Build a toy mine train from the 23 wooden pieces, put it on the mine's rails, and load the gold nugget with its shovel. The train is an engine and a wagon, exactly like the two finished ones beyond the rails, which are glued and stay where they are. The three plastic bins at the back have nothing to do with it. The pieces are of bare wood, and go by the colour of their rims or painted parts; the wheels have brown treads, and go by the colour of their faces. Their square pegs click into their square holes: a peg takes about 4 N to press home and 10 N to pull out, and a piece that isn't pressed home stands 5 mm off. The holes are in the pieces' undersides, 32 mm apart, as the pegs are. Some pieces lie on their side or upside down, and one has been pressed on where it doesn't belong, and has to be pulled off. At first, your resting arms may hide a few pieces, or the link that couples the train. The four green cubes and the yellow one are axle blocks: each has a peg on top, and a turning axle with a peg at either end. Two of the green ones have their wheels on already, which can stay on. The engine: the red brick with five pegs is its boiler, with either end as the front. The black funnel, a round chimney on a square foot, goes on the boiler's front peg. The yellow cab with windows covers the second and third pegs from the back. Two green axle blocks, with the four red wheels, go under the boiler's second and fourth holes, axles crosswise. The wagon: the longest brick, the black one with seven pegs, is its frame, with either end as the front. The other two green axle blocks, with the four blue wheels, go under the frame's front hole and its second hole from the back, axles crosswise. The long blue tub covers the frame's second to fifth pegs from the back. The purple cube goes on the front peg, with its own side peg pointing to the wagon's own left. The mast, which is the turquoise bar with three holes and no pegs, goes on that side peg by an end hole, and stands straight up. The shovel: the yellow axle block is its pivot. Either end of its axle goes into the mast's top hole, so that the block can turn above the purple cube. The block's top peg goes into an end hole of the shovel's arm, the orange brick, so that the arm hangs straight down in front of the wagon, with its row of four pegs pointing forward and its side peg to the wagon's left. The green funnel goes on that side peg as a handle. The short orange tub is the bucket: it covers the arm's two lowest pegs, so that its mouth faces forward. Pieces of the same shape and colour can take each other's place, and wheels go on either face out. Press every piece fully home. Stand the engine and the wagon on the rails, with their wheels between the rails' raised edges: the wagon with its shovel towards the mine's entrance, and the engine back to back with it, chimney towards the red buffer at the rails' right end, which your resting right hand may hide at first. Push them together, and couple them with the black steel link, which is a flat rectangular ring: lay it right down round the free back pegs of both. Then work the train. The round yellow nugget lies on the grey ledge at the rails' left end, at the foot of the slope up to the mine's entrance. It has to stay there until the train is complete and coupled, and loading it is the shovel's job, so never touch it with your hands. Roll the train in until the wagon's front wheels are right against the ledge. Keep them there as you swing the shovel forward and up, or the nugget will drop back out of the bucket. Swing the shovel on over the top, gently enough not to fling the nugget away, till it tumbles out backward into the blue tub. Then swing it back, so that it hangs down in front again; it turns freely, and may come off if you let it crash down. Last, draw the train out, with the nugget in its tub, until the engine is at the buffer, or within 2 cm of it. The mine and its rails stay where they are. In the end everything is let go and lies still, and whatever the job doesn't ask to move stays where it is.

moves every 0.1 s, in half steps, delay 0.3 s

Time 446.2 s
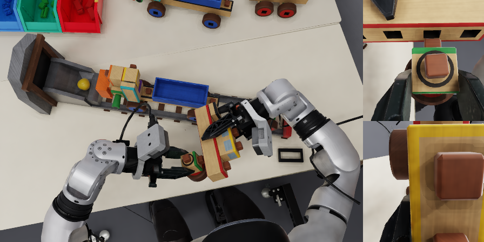C577 R510656276417522449458414530031e573651268 L505657267594534497511462408031e444653232

hold
hold
R500502498
hold
